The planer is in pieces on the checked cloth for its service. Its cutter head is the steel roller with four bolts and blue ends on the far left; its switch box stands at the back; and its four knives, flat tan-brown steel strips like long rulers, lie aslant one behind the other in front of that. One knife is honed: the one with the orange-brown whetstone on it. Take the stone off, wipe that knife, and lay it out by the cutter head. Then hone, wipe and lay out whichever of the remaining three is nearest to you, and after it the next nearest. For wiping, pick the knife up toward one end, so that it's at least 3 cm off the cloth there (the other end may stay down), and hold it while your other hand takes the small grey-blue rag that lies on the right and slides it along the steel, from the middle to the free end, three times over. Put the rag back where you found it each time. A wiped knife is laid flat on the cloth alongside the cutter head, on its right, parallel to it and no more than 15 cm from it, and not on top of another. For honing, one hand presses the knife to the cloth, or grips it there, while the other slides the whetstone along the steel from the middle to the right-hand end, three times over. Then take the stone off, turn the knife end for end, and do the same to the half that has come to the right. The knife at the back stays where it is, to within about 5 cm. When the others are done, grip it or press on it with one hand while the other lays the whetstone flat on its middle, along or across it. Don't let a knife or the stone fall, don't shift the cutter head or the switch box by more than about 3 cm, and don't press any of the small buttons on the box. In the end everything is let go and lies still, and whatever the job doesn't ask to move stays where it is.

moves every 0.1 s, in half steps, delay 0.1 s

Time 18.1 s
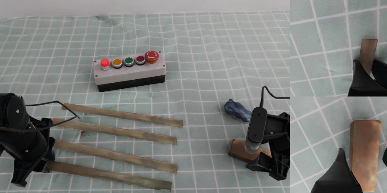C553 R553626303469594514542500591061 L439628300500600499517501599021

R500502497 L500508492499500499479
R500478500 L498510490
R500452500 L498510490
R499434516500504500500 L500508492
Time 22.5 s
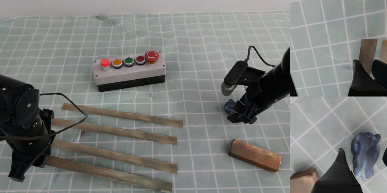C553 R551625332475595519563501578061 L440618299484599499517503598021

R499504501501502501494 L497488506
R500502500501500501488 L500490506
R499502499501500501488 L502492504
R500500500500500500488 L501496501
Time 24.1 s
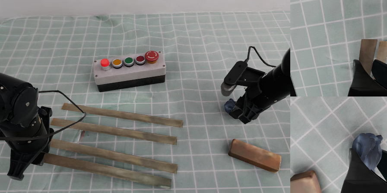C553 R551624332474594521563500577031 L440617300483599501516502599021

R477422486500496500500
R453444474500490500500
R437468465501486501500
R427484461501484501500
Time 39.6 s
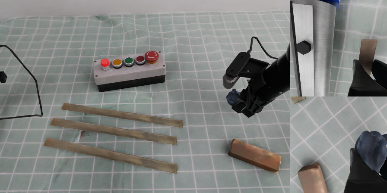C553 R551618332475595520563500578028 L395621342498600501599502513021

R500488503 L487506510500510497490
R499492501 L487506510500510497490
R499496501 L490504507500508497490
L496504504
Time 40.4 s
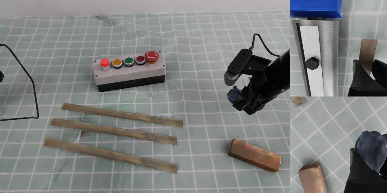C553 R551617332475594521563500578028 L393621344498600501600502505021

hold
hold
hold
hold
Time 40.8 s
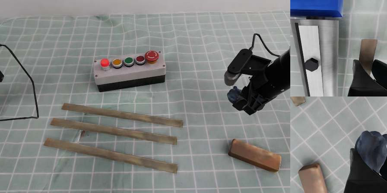C553 R551617332475594521563500578028 L393621344499600501600501505021

hold
R500512500 L500512500497500500490
R500522500 L500524500496500499490
R500536497 L499534499494500497490
R501548499 L499536499
R501552499 L499522501
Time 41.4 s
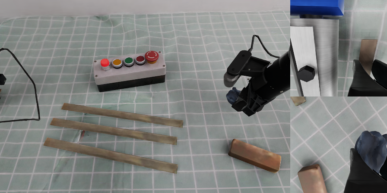C553 R550618332474594521563500578028 L393625344500600498600500505021

R503552500 L499510504
R504538498 L500504503
R503526497 L499504501
R503516497499502499536 L500504503500500500514
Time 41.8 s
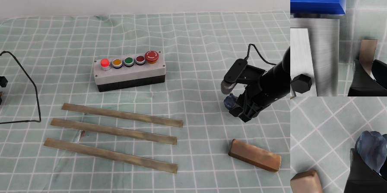C553 R550624332474594521563500578028 L393627344501600498600499505021

R503514497499502499536 L500504500500500500510
R503516497497502500524 L500502500500500500507
R503516497499502499505
R503512497
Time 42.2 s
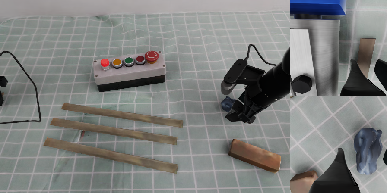C553 R550624332474594521563500578063 L393627344501600498600499505031

R503508497
R500504497
R499482499 L500482500501500501500
R500460500 L500462500504500501500
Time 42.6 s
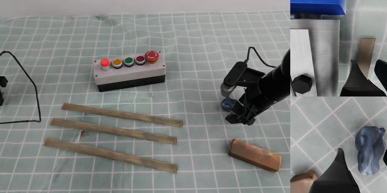C553 R551625332474594521563500577063 L393627344501600498600499505031

R500438497 L513456493504492501500
R500420494 L522452485504482501500
R504436470499490499500 L543468472499468499511
R509458447499484499500 L560486463494458497511
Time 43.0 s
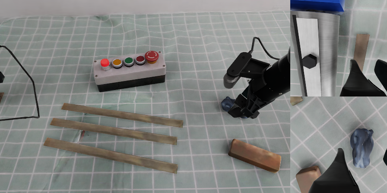C553 R551618332474594522564500577063 L394622342500600500599500511033

R511482430499480499500 L571494460496452499506
R515496420499478499500 L571496460497450500500
R512502421499478499500 L567496465501450501500
R511500422499480501500 L566496466503450503500
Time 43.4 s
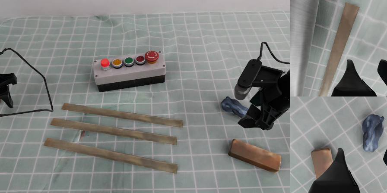C553 R553615321473595519556500583063 L405621335501600496593500536040

R511500422500480503500 L566496466503450503500
R511500422500480503500 L566496466503450503500
R508500428500480500500 L564496465503450503500
R507500432500482500500 L566496463503450503500
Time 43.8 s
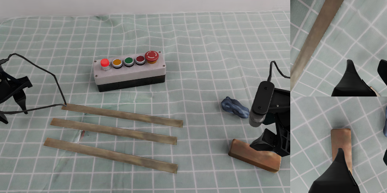C553 R555616309471594516547499588063 L416621328501600496579502561040

R503498453499488501500 L564496462503450503500
R499498475499492501500 L563498463503450503500
R497496489 L563498463503450503500
R498494493 L560498466503452503500
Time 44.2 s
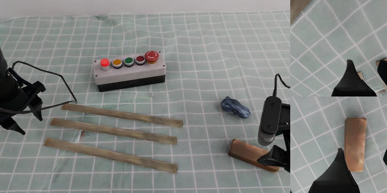C553 R556617303471595515542499591063 L427621321501600496559503580040

R498494493 L542498476503466503500
R497494492 L535498481503472503500
R497496494 L532498481503474503500
R498498496 L532496481503476503500
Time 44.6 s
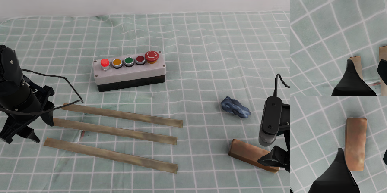C553 R556616302470594515542499591063 L435621317501600496541503591040

L527496484503478503500
L517498491503486503500
L513498493503490503500
L513498493503490503500
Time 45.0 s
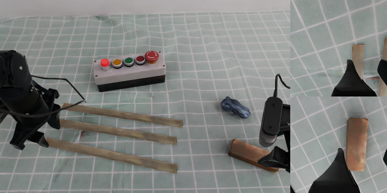C553 R556616302470594514541500591063 L440621314501600497531503595040

L513498490503490503500
L513498490502490504500
L513498490502490504500
L510498493503492503500
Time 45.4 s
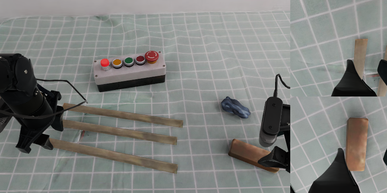C553 R556616302470594514541500591063 L442621312501600497525503597040

L504498496
hold
hold
hold
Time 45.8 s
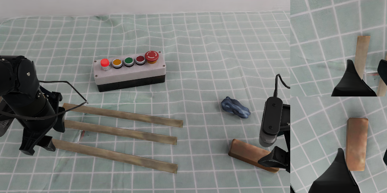C553 R556616302470594514541500591063 L443621312501600498521502598040

hold
hold
hold
hold
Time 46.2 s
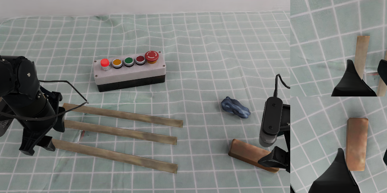C553 R556616302470594514541500591063 L443621312500600498522502598040

hold
R497512503 L500516500
R494526503 L500532500
R492540506 L501544501
R490548510 L501552499
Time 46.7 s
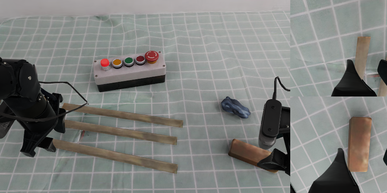C553 R556618301470594513541501591063 L443623312500600499522501598040

R488548513 L501538499
R488544513 L500522500
R492530511 L500510500
R496516507 L500508497
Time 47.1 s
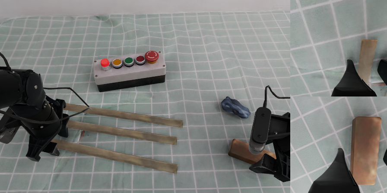C553 R554625302469594513542501591063 L443628312500600500522500598040

R497508506 L500508497
R499506504 L500508497
R499506504501500499494 L500506497497500500460
R499506504501500499494 L500504500497500500460
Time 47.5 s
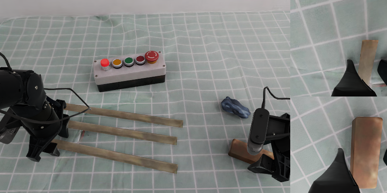C553 R554625302469594513542501591062 L443628312500600499522501598033

R497506503500500500488 L500504500497500500474
R499504501500500500488 L500504500497500500479
R499502501500500500488 L500502500497500500479
R500500500500500500488 L500502500500500500479
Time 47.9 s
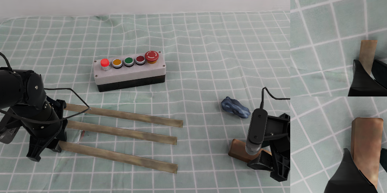C553 R554626303470594513542500591046 L443628312500600499522501598021

R500500500500500500488
R500500500500500500488
R500500500500500500488
R500500500500500500494
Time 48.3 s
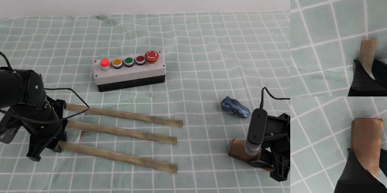C553 R554626303470594514542500591038 L443628312500600499522501598021

R500500500500500500494
R500476500500500500494
R500452500500500500504
R480438503
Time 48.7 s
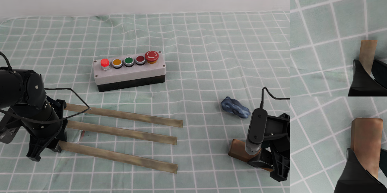C553 R554625303470594514542500591038 L443628312500600499522501598021

R460434504501496499500
R438452504503494500500
R427468504503494500500
R420480506503494500500
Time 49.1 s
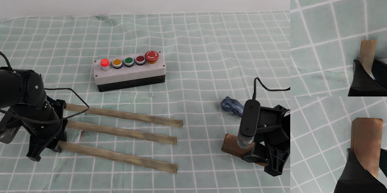C553 R548619303470595513540501592038 L443628312500600499522501598021

R417486509503494500500
R417488512
R415486516506496500500
R416484519507496501500
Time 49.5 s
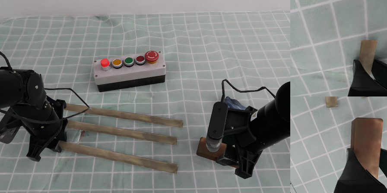C553 R533618301470595508535503594038 L443628312500600499522501598021

R414484517507496501500
R413484519506496503500
R411486517506494503500
R411484517506494503500
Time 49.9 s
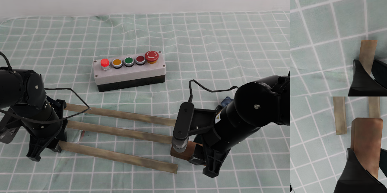C553 R519618301470595507532503595038 L443628312500600499522501598021

R411484515507494501500
R411484515506494503500
R413484510504494501500
R414484509504494501500
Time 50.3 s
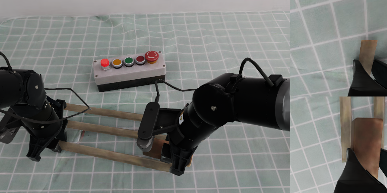C553 R504618303469595507528502596038 L443628312500600499522501598021

R414484509503494500500
R414484509503494500500
R417482509504494501500
R444482507
